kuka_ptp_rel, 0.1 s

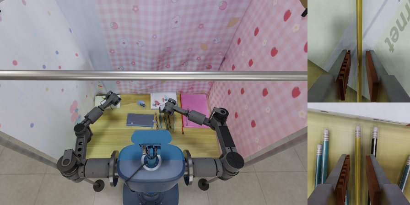R joints -2 90 -60 -111 -75 -126, 511 -129 52, 30 4 -95, 15 -99 0, 15. L joints 2 81 -41 -64 76 -76, 595 369 24, 29 24 -93, 65 -76 1, 14. Camera -172 3 1196, 56 -2 -83, -1 -100 2

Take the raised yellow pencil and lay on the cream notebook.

R: PTP_REL {A1 -0.85, A2 1.09, A3 2.36, A4 -0.41, A5 0.85, A6 -0.89}
R: GRIP(14.2)
L: PTP_REL {A1 -1.18, A2 -0.33, A3 -0.82, A4 -0.64, A5 1.14, A6 -0.04}
L: GRIP(17.5)
